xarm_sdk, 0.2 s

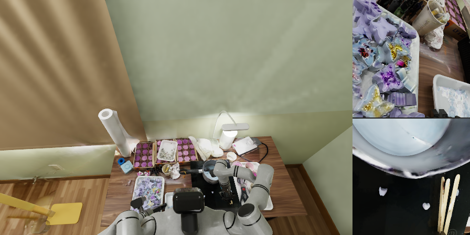R 160 -279 95, -33 -26 -91, 14 -96 23, 1. L 169 134 55, 43 -54 -72, 0 -80 60, 5. Camera -88 34 1276, 63 0 -78, -4 -100 -3
right.set_servo_cartesian([159.6, -278.6, 95.2, 165.9, 20.7, 3.5])
right.set_gripper_position(15)
left.set_servo_cartesian([168.8, 134.4, 54.6, 140.2, -20.1, 16.0])
left.set_gripper_position(71)

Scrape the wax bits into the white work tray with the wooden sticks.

right.set_servo_cartesian([158.8, -274.1, 85.9, 166.1, 21.0, 3.8])
right.set_gripper_position(0)
left.set_gripper_position(0)
